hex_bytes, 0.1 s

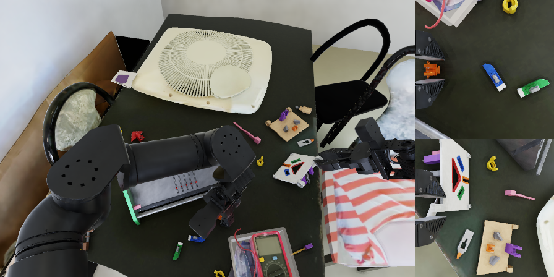R 379 679 393, -45 79 42, 68 0 74, 29. L 36 727 219, 0 100 -1, -74 0 68, 30. Camera 750, 0 82 58, 100 0 0

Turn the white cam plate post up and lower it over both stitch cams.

8028077FE800800800FFF800800800800800800B81
